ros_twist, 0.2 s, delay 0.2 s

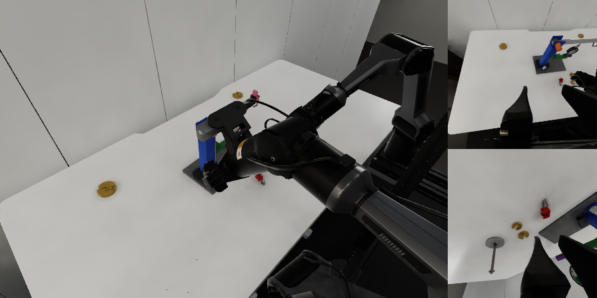R 261 3 93, 39 -11 -91, 66 73 19, 34. L 221 257 290, 64 -9 -77, -9 -99 3, 68. Camera -30 517 686, 50 -52 -69, -72 -69 0

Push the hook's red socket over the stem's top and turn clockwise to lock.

right_twist: {linear: {x: 0.005, y: 0.040, z: -0.036}, angular: {x: -0.21, y: 0.01, z: 0.31}}
right_gripper: {position: 0.033}
left_twist: {linear: {x: 0.002, y: -0.001, z: 0.002}, angular: {x: 0.00, y: 0.00, z: 0.00}}
left_gripper: {position: 0.068}
